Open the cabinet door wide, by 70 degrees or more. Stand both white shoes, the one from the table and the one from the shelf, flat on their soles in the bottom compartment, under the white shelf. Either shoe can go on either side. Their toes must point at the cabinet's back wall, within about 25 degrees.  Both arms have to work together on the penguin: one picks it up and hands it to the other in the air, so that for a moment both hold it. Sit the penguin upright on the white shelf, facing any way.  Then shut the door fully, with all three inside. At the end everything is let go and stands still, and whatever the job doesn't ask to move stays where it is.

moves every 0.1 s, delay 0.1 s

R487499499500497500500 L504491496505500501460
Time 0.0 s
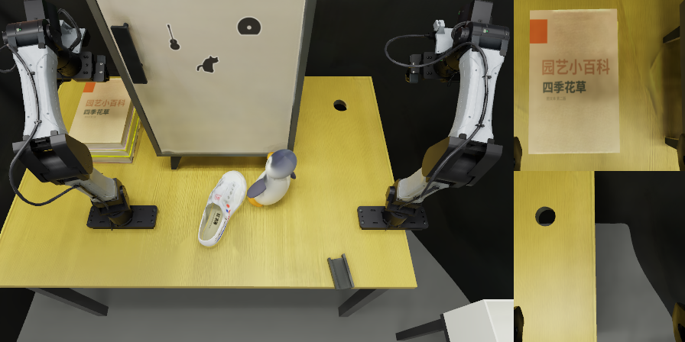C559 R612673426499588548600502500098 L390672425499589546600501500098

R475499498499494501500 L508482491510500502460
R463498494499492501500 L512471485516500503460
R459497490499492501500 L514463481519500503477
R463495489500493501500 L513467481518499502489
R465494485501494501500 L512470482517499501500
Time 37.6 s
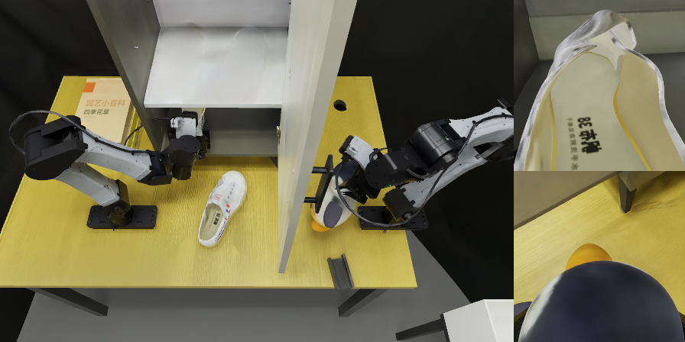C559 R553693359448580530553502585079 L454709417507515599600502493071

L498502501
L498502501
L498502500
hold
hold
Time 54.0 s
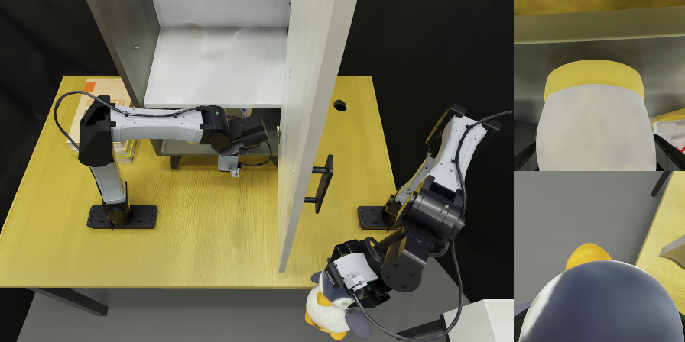C559 R539686290447581475456500590079 L483706406504571570400500506063

R491501480498495499490 L497494520504499502490
R491500483498496500490 L498495514503499501490
R490498484497496500490 L499496509503499501490
R489498483497497500490 L498497508503499501490
R491500486498497499490 L498498508
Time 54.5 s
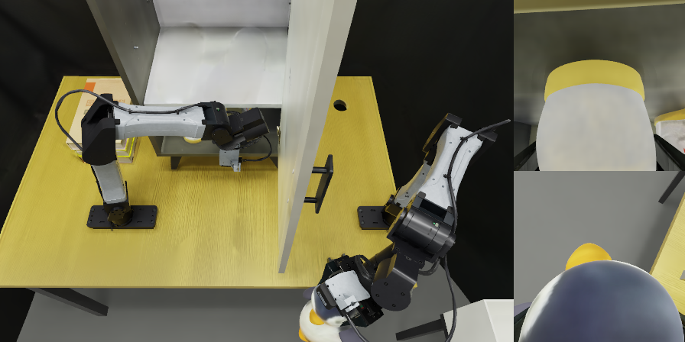C559 R535688283448581472453500588079 L483707410503571571400499505063

R492499487498497499490 L498499507
R492498487498497500490 L498500507
R492497487497497500490 L498500507
R492498487497497500490 L498501507
R494498489498498499490 L498502507
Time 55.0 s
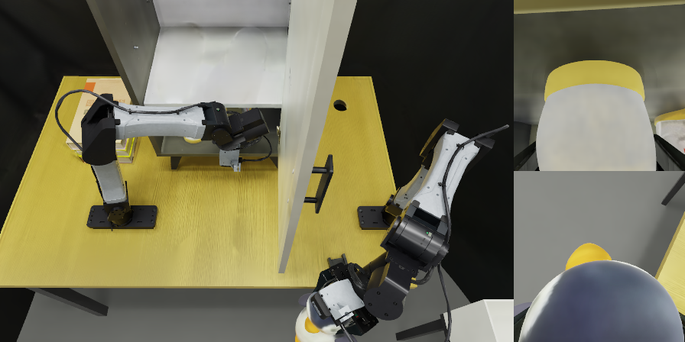C559 R533689280448581471451500587079 L483707410503570571400499505063

R495497492 L498502507
R496496494 L498501507
R497496495 L498502507
R498496495 L498502507
R498497496 L498502507
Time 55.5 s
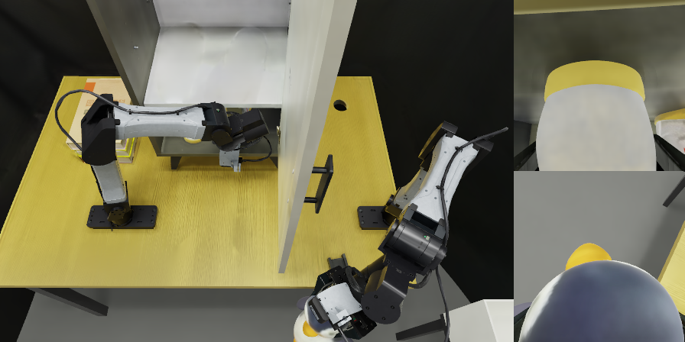C559 R532689278449581471451500587079 L483707410503570572400499505063

R498498497 L498502507
R499499498 L498502507
L498502507
L498502507
L498502506
